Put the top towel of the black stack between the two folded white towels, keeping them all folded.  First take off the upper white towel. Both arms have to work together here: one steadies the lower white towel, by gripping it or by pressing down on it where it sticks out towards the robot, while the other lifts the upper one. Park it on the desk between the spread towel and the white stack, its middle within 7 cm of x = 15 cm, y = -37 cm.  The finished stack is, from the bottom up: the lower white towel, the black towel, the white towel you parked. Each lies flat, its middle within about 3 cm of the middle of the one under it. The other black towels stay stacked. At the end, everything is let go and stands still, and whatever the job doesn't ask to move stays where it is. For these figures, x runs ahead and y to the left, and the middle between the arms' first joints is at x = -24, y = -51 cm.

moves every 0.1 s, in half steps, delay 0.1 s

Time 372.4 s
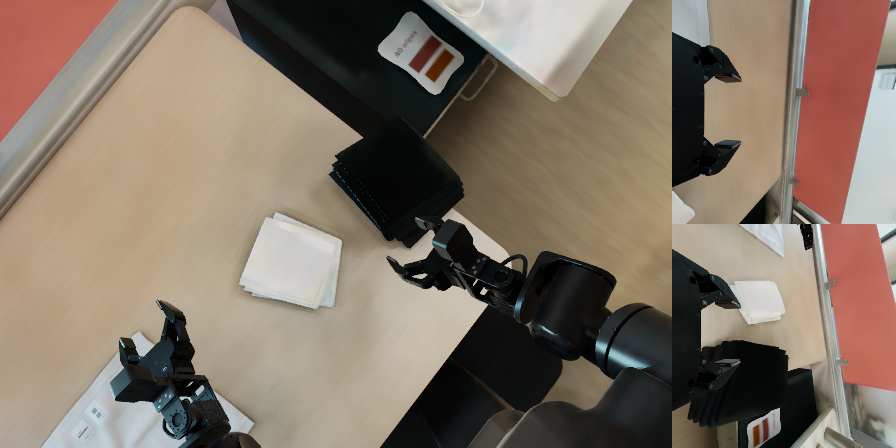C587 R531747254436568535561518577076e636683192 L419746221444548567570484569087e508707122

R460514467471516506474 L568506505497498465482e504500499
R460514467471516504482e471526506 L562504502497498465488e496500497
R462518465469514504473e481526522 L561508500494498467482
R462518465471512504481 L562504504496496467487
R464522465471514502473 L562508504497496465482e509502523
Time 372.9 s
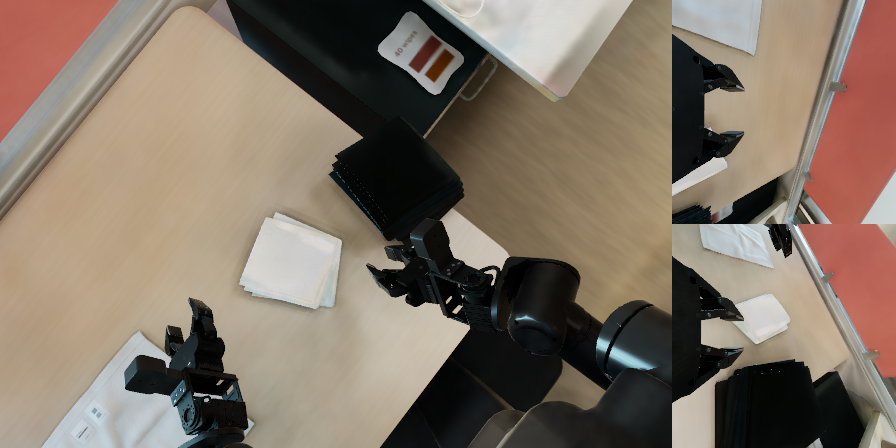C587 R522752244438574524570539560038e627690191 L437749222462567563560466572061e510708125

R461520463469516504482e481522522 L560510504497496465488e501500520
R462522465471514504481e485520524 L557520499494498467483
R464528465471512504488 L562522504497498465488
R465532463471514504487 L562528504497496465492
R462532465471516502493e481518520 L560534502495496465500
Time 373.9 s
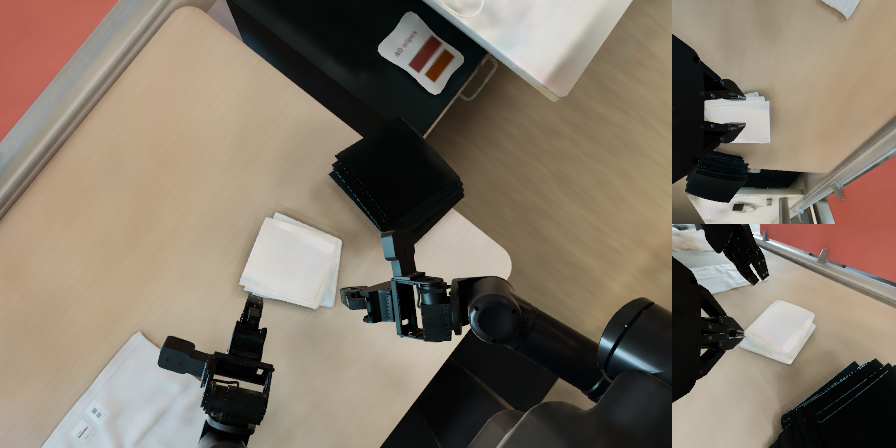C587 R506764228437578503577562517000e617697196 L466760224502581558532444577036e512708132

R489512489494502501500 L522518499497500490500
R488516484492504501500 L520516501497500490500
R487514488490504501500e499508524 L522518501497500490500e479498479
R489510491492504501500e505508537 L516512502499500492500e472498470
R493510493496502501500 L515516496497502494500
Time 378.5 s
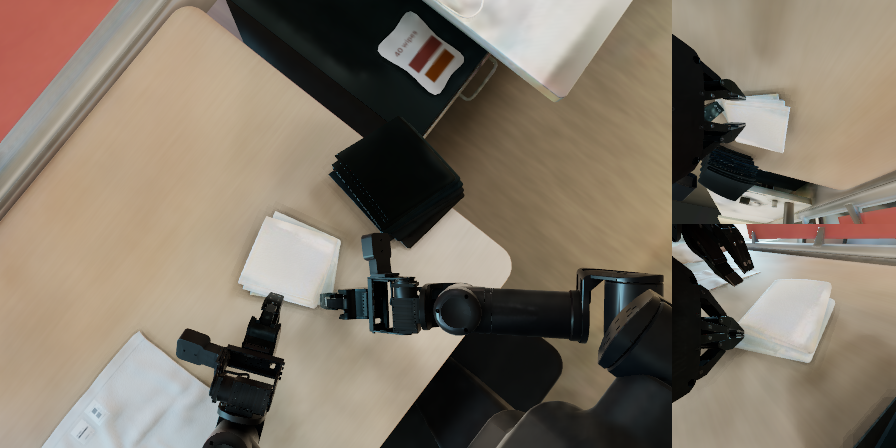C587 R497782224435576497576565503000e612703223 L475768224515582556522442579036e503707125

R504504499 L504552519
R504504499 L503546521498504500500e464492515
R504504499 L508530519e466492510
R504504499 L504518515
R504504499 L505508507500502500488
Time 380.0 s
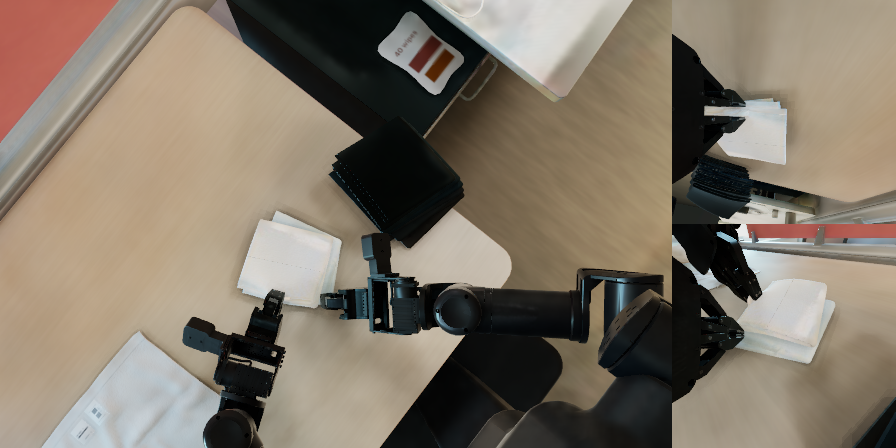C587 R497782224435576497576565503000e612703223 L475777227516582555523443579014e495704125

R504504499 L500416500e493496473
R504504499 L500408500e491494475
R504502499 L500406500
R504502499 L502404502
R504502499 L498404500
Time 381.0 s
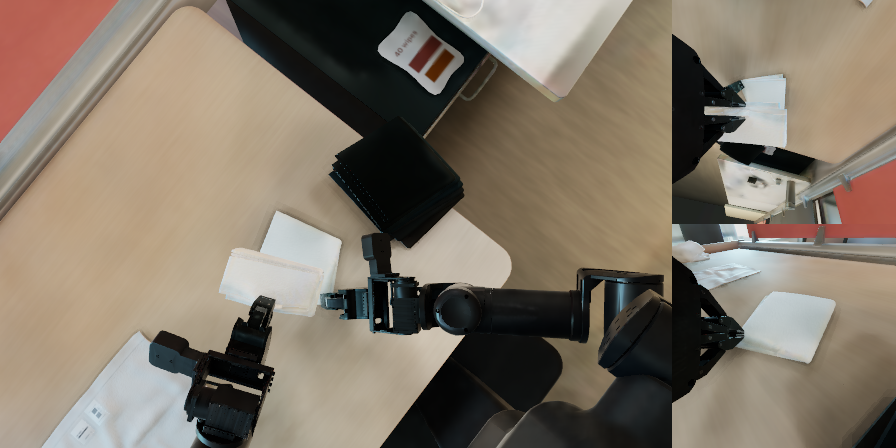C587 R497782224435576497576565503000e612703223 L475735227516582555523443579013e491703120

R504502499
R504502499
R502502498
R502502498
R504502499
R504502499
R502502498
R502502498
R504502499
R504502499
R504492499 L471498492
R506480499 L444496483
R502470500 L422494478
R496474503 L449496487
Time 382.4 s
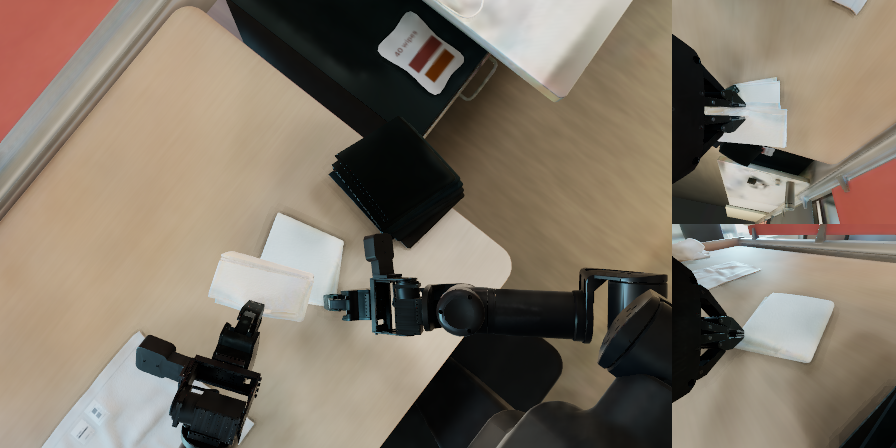C587 R499781223437578497578563503000e614703223 L468734225517582555523443579013e487701119

R497468508501504504514 L454512482e468480480
R505458509502506502506e519492511 L451526473502498500490e467478473
R501464508e514494514 L457524474
R505466509499506504500 L477532473
R514460514499512504500 L484546466
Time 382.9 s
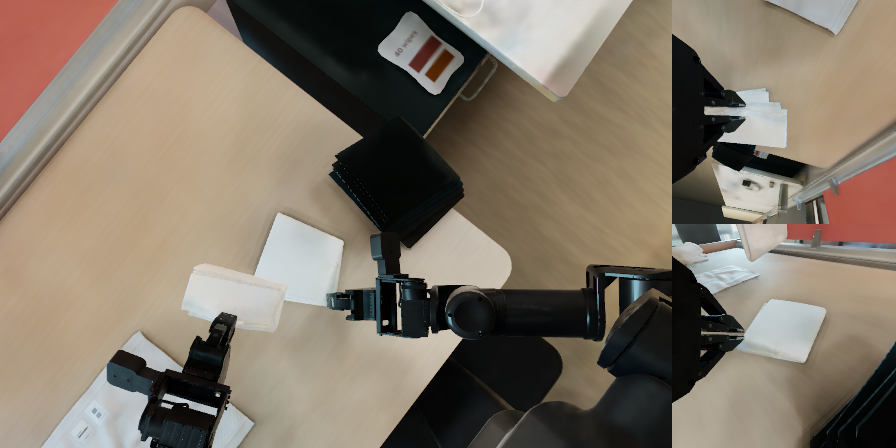C587 R501774225437578499578563501004e618701224 L458738220516581556523442578013e481697114

R512466514500510502505 L489544464
R520466519500514502511 L489540460
R530458530501522504510 L484542452
R525468521502518502506 L485536458
R526470520500516502509 L488542466
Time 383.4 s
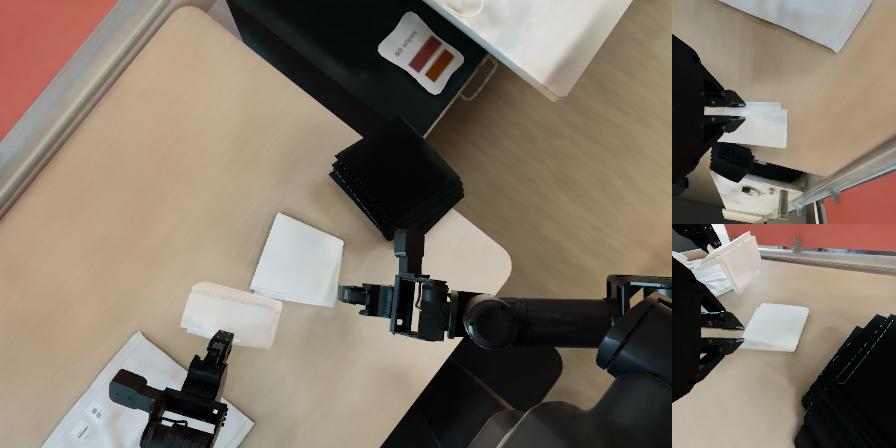C587 R508768229438578507578562491012e625698221 L455748210516581556523442578013e482695108

R530460530499522504508 L488554466
R529466526500518502505 L490550466
R529468524500518502509 L493552475
R534464535502524502509 L491562477
R525470525502518502506 L497550479
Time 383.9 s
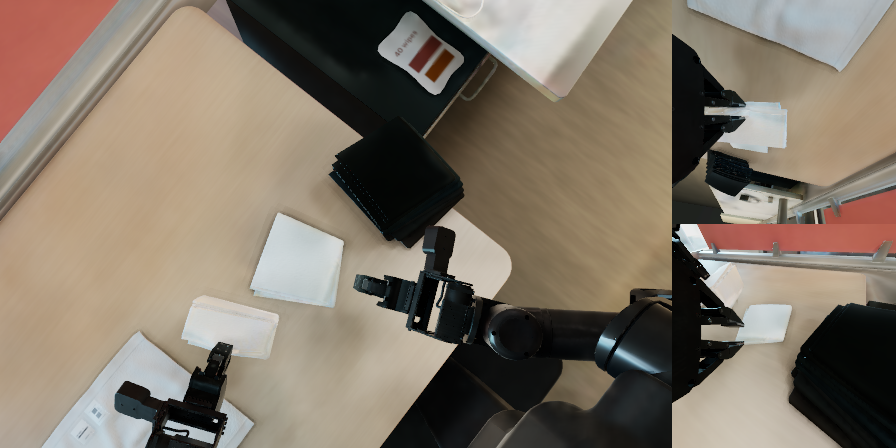C587 R517761235440579517575562478024e632693216 L453761203515581556523442578013e482695106

R527470528500520502509 L494540471494500499490
R537464541502526502507 L488544456490500501490
R544466546502528502510 L484546452481498506490
R544470546500528502507 L487540460473500509490
R542476552500530502500 L494538471469500508490
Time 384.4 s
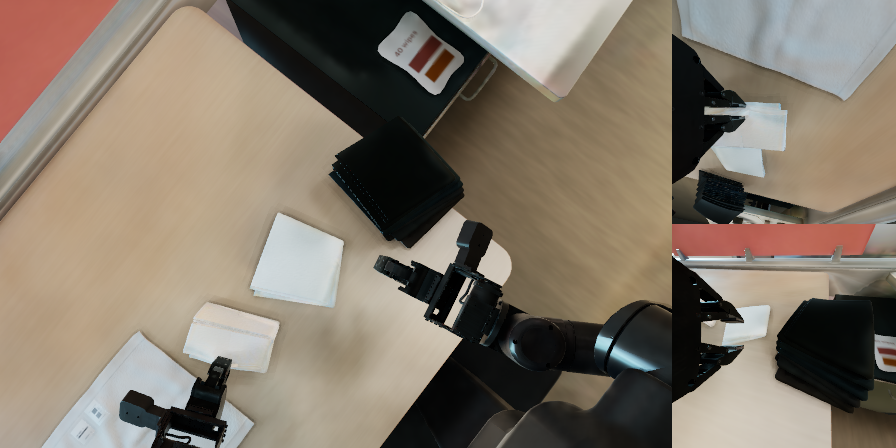C587 R527755243446579529570561462037e637688210 L450773194513587547524451584011e482694106

R539482556502530502500 L492532481468500510491
R539486558502528502500e505494495 L494532485466500510491
R539488560502528502500e504496503 L494532485466500510491
R538490564502528500500 L499518496481500506514
R536492563502530502500 L500504502
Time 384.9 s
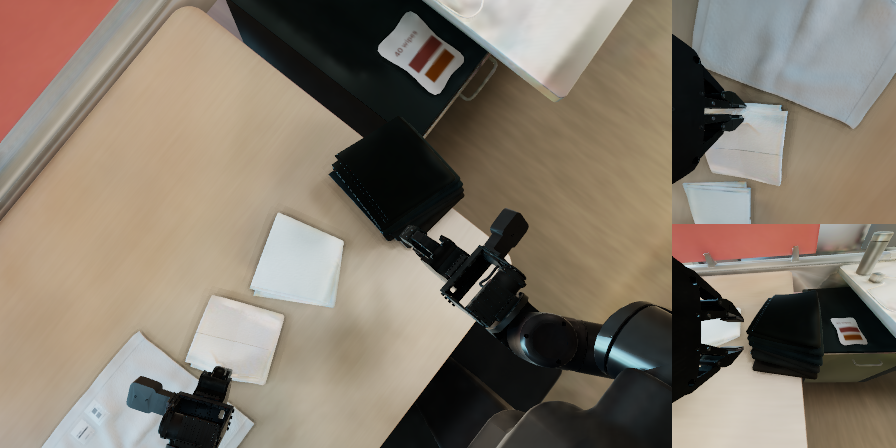C587 R539754257456580541559560446040e639686207 L448781188505598520527480594010e481696112

R536492565502530502500 L498498500500498498509
R534496561502528502500e495508509 L498494500
R519492543504516503500e499506522 L498496498
R499490520504504503500 L497482496515500496505
R493490507 L497468492529500492505
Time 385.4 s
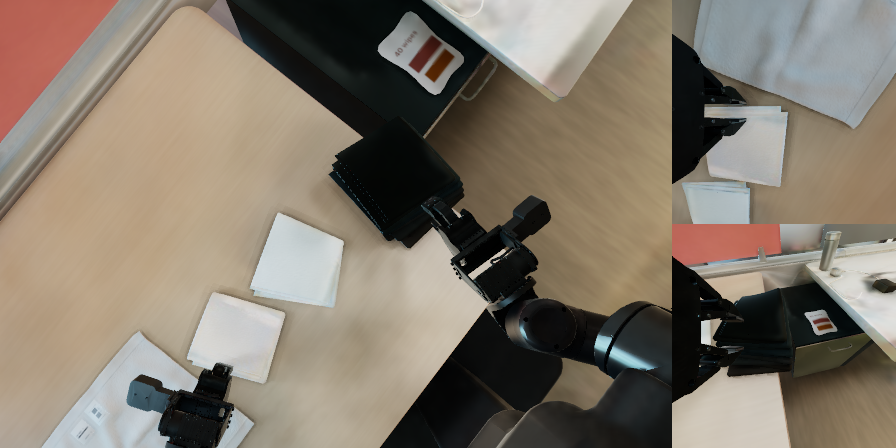C587 R548755268466580549547560435040e638687207 L449780189506597522527477594022e481696111

R493490505 L492466483529500492508
R493490505e502502518 L496472487525500493506
R493490505e503502523 L495478489521498495500
R489488507 L497488492510498497500
R496494503 L499492492508500497506
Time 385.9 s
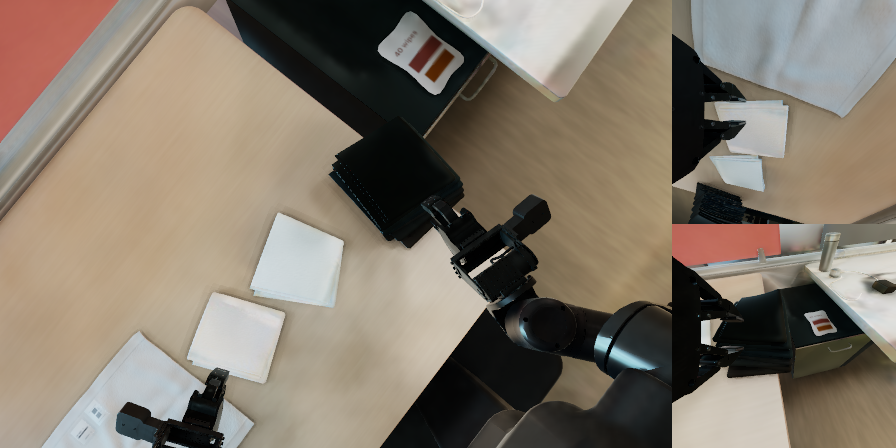C587 R547754269465580549547560435040e638687210 L448773187512589544525455586030e481692102

R497496504 L500488498510500497506
L495488491510500497500
L497486494510500497500
L495488491510498497500
L497490496510500497500
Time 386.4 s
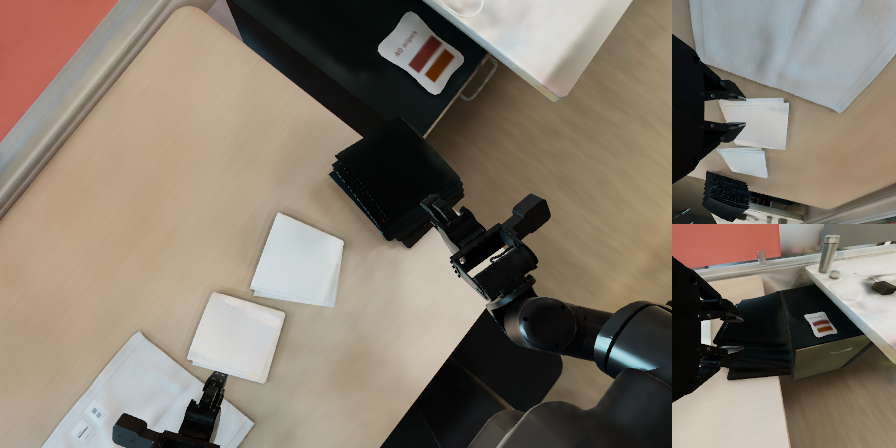C587 R547753269465579550546561435040e638687210 L448769187515584553523445581035e481691099

Re502500514 L497496494
Re502500512 L497500496
hold
hold
hold
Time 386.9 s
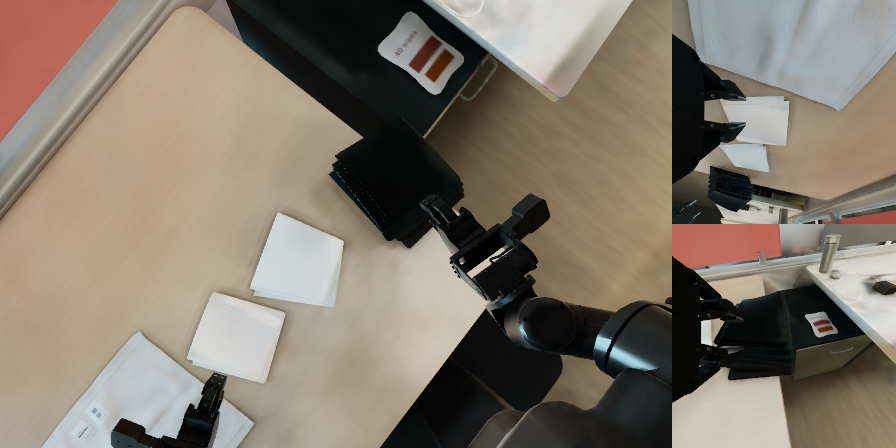C587 R546753269464579550546561435040e639687212 L448769186516582555523443579035e481690097

hold
hold
hold
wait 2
R491522511
R483544524500502500500
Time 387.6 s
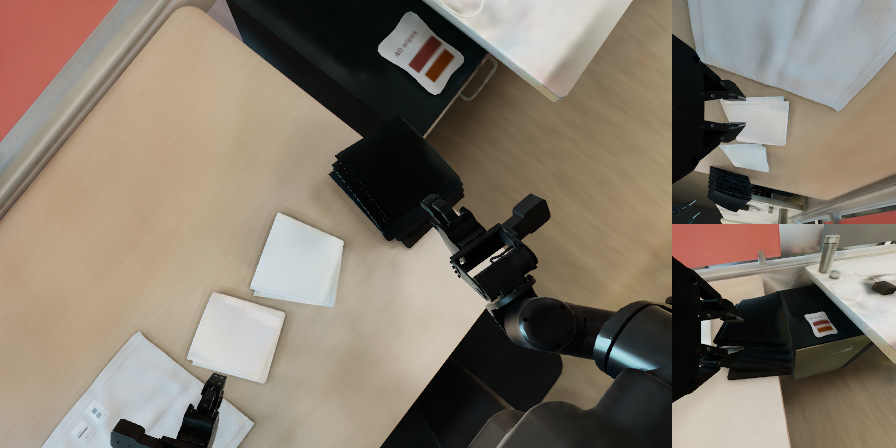C587 R546754270465579550546561435040e638688212 L448769186515582555523443579035e481690097

R480550530
R480544532502504500500
R484530526
R487518519
R497510508500500500487
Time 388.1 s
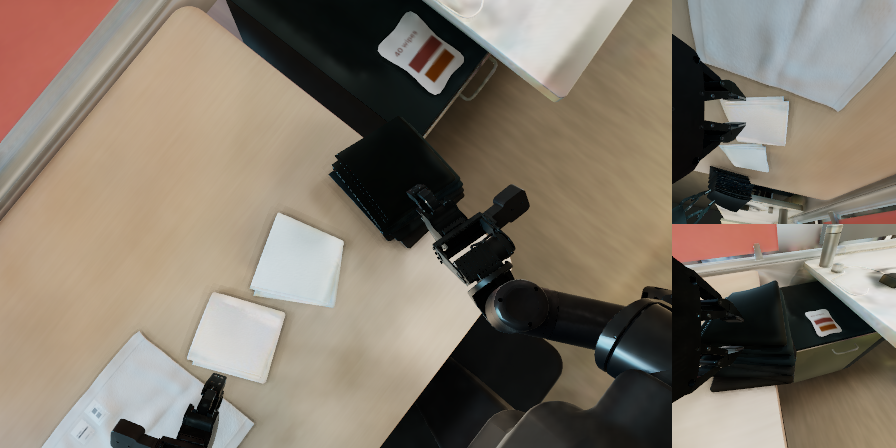C587 R542764275465579551545561435040e632693214 L448769186515582555523443579035e481690097

R505508495500500500487e505498509
R511510489500500500478e507494507
R512514485498500498484
R512512487498500498477
R508510489500500500484
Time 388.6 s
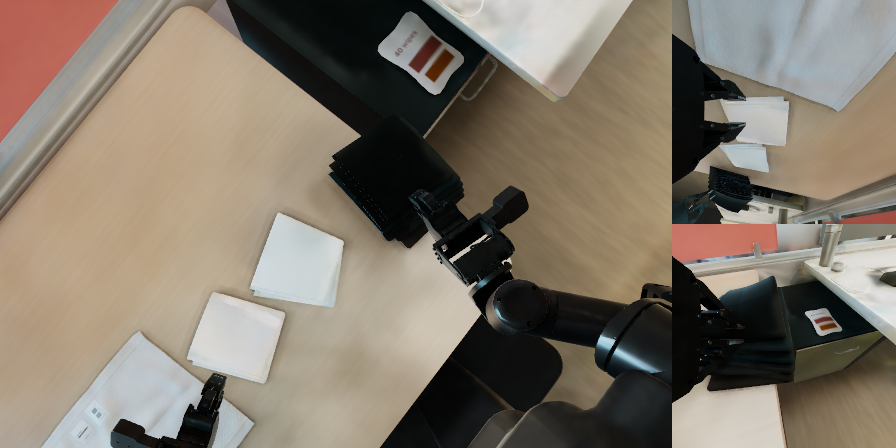C587 R543766275465578551544562435014e632693216 L448769186515582555523443579035e481690097

R505508493498500500490
R505508493496500497492
R505476495498500498492
R502446498500500500492
R500420498
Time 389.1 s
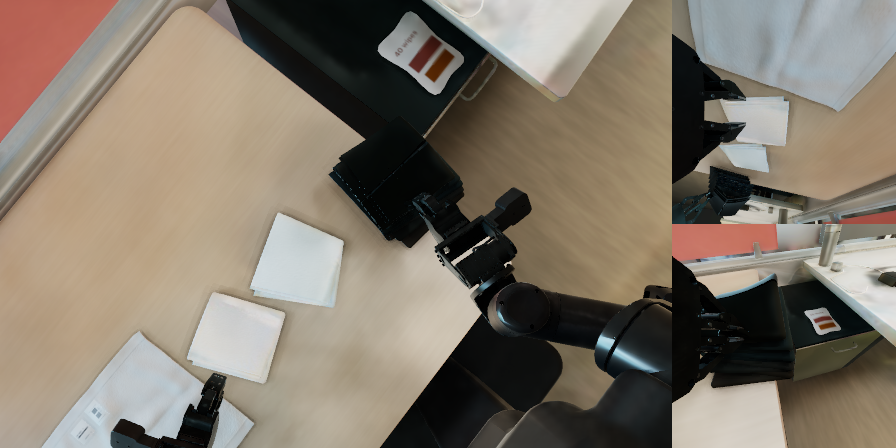C587 R543763274466579551545561435009e633692215 L448769186515582555523443579035e481690097

R502408498
R500400498
R500398500
R500398500
R500396502
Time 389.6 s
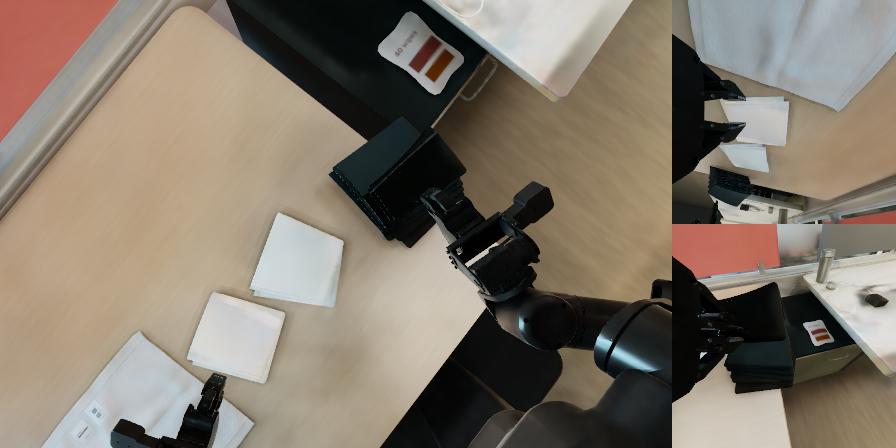C587 R543738273465579551545561435009e637689217 L448769186515582555523443579035e481690097

R500396502e495504495
R497394504e487512492
R499436504
R499478506
hold
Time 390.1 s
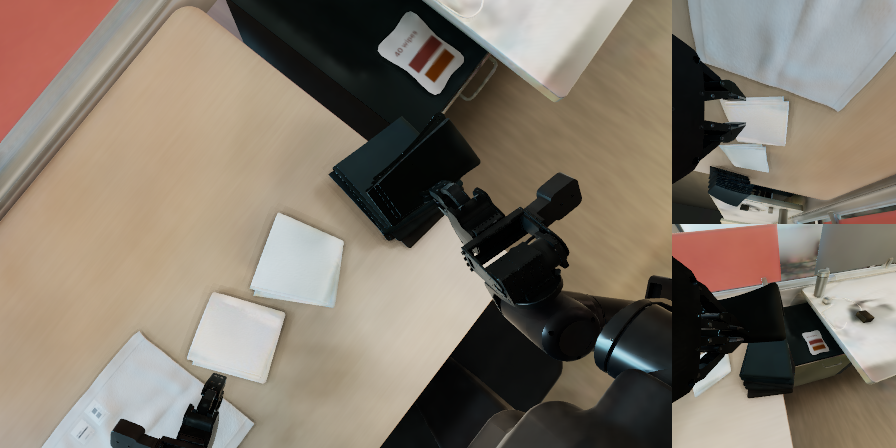C587 R543717273465579551545562435009e636690218 L448769186515582555523443579035e481690097

hold
hold
hold
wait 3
R471500490498494498492
R442500482498486498492
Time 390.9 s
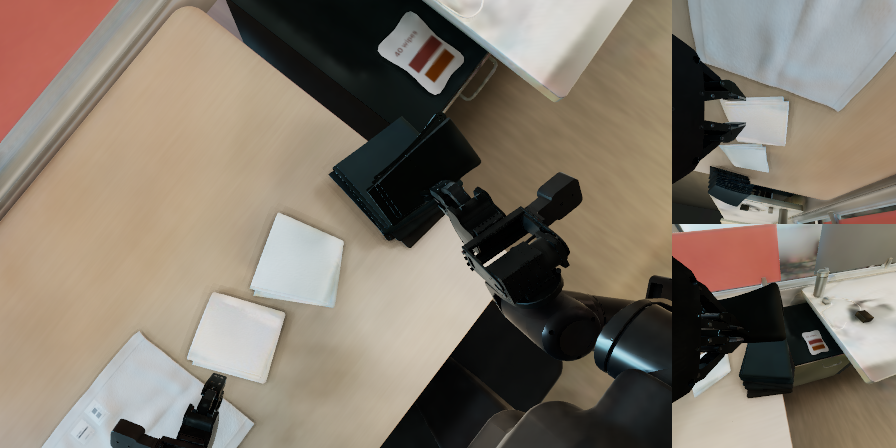C587 R543718273465579550545561435009e635690218 L448769186515582555523443579035e481690097

R424498480500484502492
R451498488500490502492e462526497
R451498488500490500492
R440500482500486498492
R426498480500484500492
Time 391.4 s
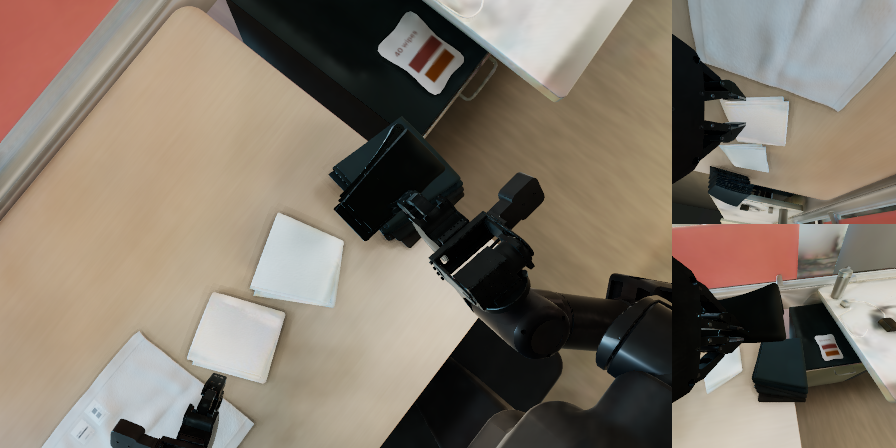C587 R529718269461580545553560440009e625698219 L448769186515582555523443579035e481690097

R453498488500490502492
R453496488500490502492
R438500480500486498492
R424498478500482500492
R451498488500488500492
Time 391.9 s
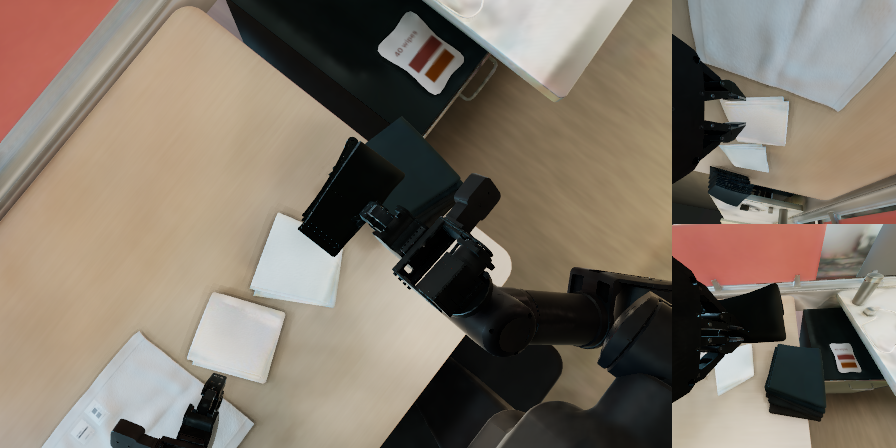C587 R514718264456580540561559447009e613703222 L448769186515582555523443579035e481690097

R453498486500490500492
R438500480500486500492
R426498476498484500492
R453496486500490500492
R451496486500490500492e461504533
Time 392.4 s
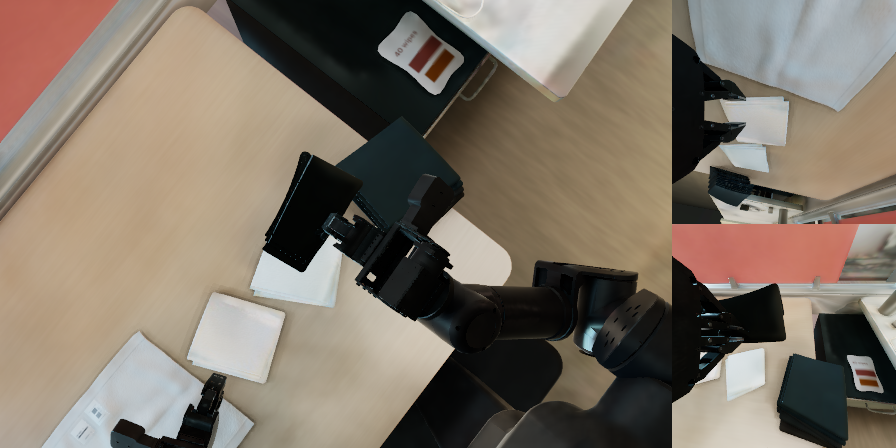C587 R500718260452581534566559454009e601706225 L448769186515582555523443579035e481690097

R438500480500486498492e450502540
R426496480502482500492
R451498486500488500492
R453500486500488500492
R440504480500484498492e455494536
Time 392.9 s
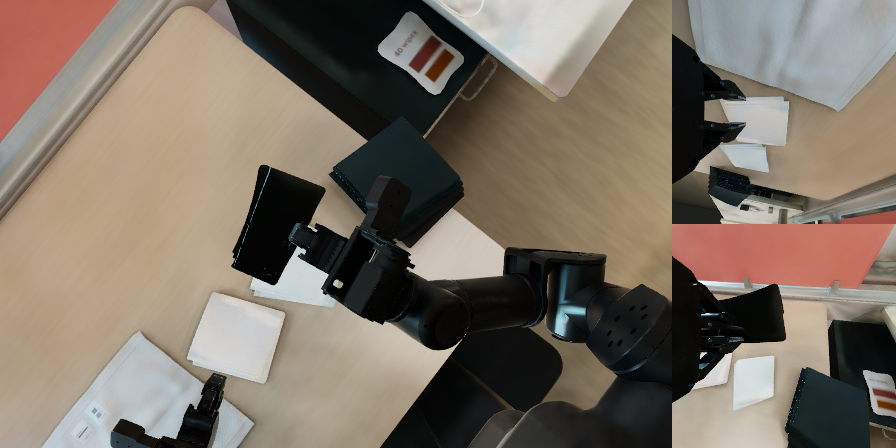C587 R487718255449581528572558461009e591706231 L448769186515582555523443579035e481690097

R436502479500484500492e452492544
R440512482502484500492
R442526478500484498492
R470548480500490498492
R498560486e516498514
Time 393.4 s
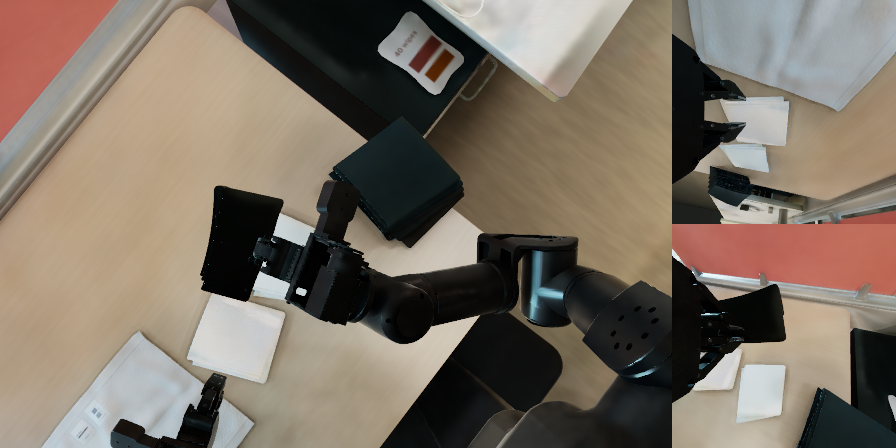C587 R472723250446582521576558471009e582705236 L448769186515582555523443579035e481690097

R512550487e519496523
R526544489
R534546488
R534546484
R537542483
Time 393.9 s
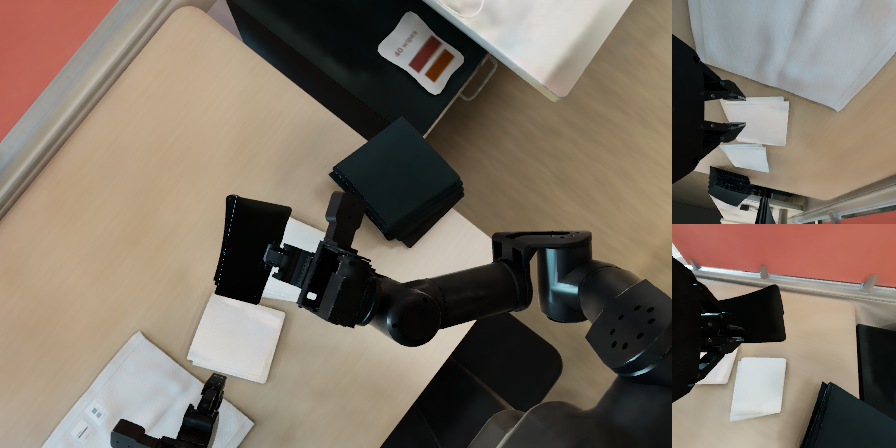C587 R477735248446582521577558472009e589705238 L448769186515582555523443579035e481690097

R545544482e546496502
R541540483e538496505
R532546484
R530556488
R532558486
